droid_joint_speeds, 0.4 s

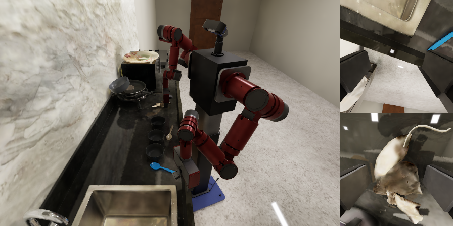R joints 31 116 102 111 157 -15 65, 221 -301 28, -4 -19 -98, 25 95 -20, 76. L joints -120 -82 110 -115 -28 141 -38, 378 436 79, -4 0 -100, 3 -100 0, 78. Camera 587 818 730, -28 -78 -56, -94 34 0

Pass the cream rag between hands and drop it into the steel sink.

[-0.05, 0.05, -0.04, -0.01, 0.00, 0.05, 0.01, 0.76, 0.00, 0.00, 0.00, 0.00, 0.00, 0.00, 0.00, 0.00]
